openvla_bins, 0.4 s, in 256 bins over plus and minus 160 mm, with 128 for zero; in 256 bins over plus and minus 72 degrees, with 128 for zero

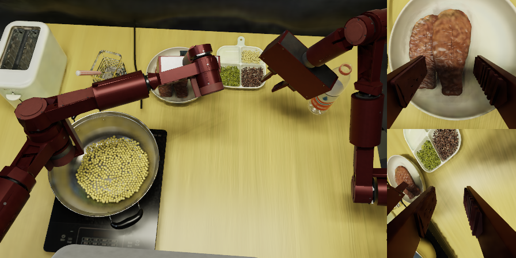R 206 -123 860, -31 18 93, 77 63 13, 31. L -36 -166 988, -17 0 99, 98 -4 17, 53. Camera 903, 0 -41 -91

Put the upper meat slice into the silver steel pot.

128 128 128 128 128 128 85 120 100 160 128 128 128 218
